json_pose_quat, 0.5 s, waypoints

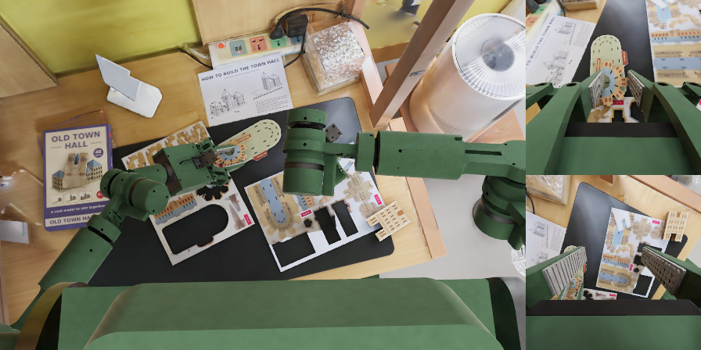R 372 -113 161, 13 -16 -98, -81 -58 -2, 83. L 412 74 37, 36 -57 -74, -89 -44 -10, 39. Camera 69 10 1160, 26 -1 -97, -2 -100 0
{"right": {"position": [0.372, -0.113, 0.161], "rotation": [0.040, 0.883, -0.457, 0.097], "gripper": 0.083}, "left": {"position": [0.412, 0.074, 0.037], "rotation": [0.149, 0.781, -0.510, 0.329], "gripper": 0.039}}

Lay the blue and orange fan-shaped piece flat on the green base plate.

{"right": {"position": [0.372, -0.112, 0.162], "rotation": [0.041, 0.884, -0.456, 0.097], "gripper": 0.085}, "left": {"position": [0.414, 0.073, 0.037]}}
